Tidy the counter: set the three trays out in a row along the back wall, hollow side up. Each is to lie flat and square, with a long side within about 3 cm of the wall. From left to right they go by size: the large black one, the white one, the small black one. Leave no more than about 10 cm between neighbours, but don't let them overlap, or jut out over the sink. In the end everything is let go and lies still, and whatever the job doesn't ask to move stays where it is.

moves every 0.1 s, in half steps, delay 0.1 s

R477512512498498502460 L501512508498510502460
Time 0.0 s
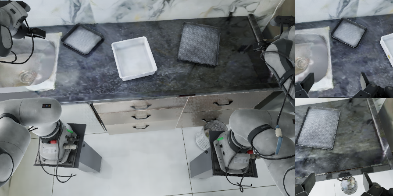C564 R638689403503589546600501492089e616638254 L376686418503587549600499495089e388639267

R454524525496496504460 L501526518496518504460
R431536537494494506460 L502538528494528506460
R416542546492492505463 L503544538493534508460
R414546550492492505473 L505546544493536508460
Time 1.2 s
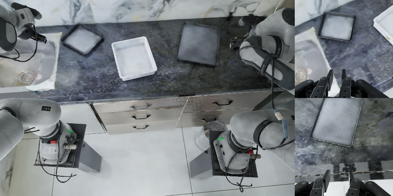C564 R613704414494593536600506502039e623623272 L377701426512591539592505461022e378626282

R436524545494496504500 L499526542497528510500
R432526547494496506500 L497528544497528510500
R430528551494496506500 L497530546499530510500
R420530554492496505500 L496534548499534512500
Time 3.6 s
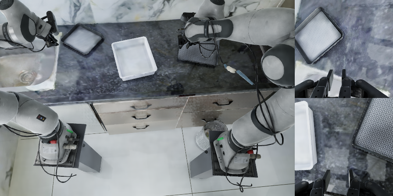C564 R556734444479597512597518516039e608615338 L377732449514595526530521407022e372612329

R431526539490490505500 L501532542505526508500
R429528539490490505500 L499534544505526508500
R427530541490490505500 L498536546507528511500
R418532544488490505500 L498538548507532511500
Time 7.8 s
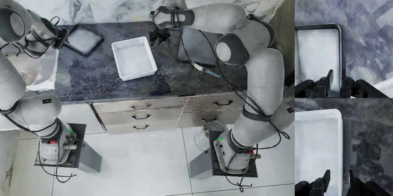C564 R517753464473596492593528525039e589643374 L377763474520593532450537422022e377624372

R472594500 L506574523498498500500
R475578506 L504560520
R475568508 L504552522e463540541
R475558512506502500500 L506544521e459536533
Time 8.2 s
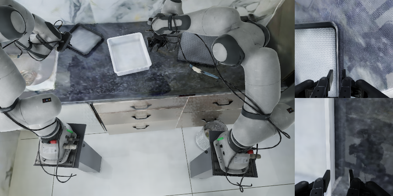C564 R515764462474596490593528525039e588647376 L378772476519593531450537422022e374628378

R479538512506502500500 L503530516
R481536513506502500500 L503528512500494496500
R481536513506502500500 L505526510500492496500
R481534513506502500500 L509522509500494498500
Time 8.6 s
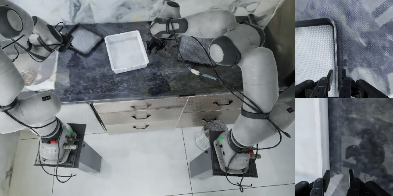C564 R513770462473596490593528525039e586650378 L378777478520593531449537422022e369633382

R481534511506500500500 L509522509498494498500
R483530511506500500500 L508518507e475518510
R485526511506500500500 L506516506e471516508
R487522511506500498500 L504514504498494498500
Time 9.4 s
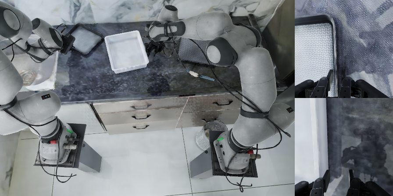C564 R512775461474596490593528525039e585653379 L379781480520593532449537422022e364637385

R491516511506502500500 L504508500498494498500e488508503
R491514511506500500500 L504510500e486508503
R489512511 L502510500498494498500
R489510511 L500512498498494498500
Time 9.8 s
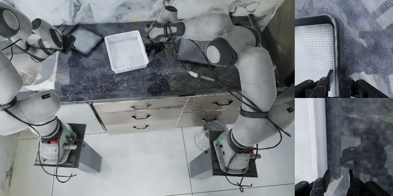C564 R512776461474596490593528525039e585654380 L380781480520593532449537422022e363637385

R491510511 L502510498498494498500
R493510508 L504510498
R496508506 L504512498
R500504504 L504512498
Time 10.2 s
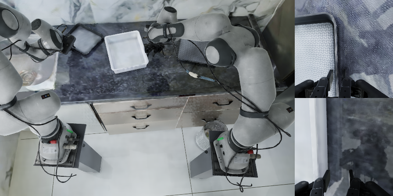C564 R510777462473596492593528525039e584655380 L380782481520593532450538422022e362638385

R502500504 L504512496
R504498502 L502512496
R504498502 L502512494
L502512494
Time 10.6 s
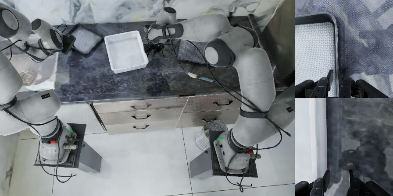C564 R510777463473596493593528526039e583655380 L380782481520592532450538422022e362638385

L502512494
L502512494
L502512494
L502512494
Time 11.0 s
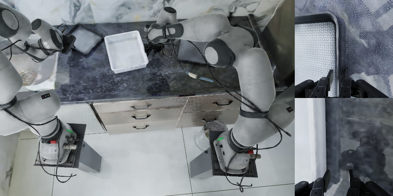C564 R510777463473596493593528525039e583655380 L380782481520592533451538421022e362638385

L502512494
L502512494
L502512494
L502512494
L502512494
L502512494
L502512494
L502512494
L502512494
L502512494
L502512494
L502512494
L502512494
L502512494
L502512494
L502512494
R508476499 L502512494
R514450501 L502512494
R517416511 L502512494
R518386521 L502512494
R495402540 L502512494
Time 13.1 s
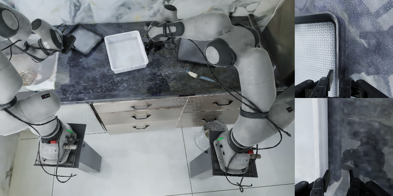C564 R511770464473596493593528526039e584653379 L380782481520592533451538421022e362638385

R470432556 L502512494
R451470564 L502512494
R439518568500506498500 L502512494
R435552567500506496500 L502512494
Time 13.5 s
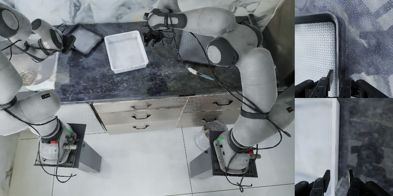C564 R507759470472595491592530527039e583655379 L380782481520592533451538421022e362638385

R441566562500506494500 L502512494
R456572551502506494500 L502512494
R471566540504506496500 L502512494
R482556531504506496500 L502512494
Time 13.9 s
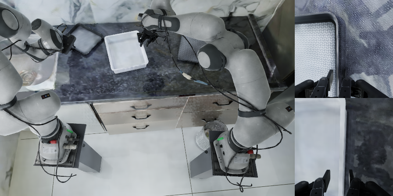C564 R499766474472595490592530527039e579666383 L380782481520592533451538421022e362638385

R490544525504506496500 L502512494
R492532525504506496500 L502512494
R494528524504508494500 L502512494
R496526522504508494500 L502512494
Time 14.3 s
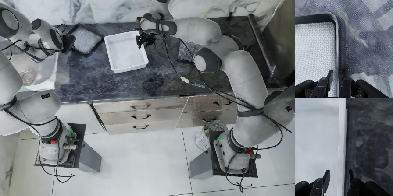C564 R497773474472595490592530527039e577673384 L380782481520592533451538421022e362638385

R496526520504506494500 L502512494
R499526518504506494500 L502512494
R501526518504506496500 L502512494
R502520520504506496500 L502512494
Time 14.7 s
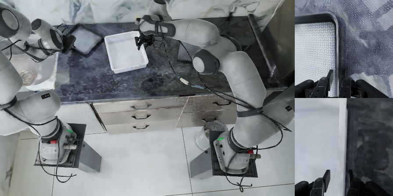C564 R496775474472595490592530527039e577675384 L380782481520592533451538421022e362638385

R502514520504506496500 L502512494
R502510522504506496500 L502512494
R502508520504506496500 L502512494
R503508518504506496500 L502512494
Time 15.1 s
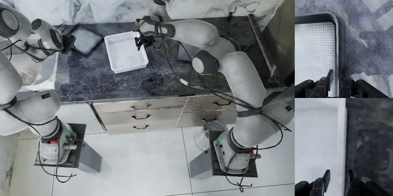C564 R496776475472595490592530527039e577677384 L380782481520592533451538421022e362638385

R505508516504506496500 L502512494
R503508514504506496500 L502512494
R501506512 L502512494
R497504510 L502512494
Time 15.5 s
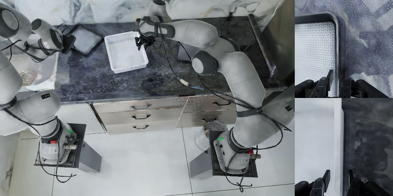C564 R497777476473596492593528525039e577678384 L380782481520592533451538421022e362638385

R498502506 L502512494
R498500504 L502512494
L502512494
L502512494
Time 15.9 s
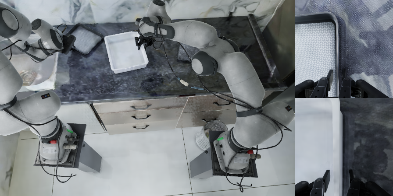C564 R496777477474596493593527525039e576679385 L380782481520592533451538421022e362638385

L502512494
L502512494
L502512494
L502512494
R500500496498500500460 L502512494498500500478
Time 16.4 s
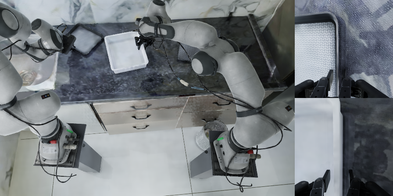C564 R496777477473596493593527525039e576679385 L380782481520592533451538421022e362638385

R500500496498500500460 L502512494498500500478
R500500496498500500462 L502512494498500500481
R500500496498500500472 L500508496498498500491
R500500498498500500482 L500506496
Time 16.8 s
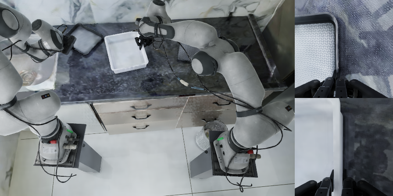C564 R496777477473596493593527525013e576679385 L380783481520593532451538421004e362639386

R500500498498500500492 L500506496
R500500498498500500495 L500506496
R500500498498500500495 L500506496
R500500498498500500495 L500506496
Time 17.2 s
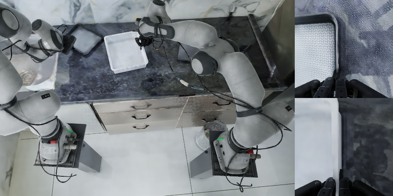C564 R496777477473596493593527525005e576679385 L380783481520593532451538421004e362639386

L500506496
L500506496
L500506496
L500506496
R500472498 L501474486500500500496
R500446498 L502444476502500498496
R500420500 L503414466504500496496
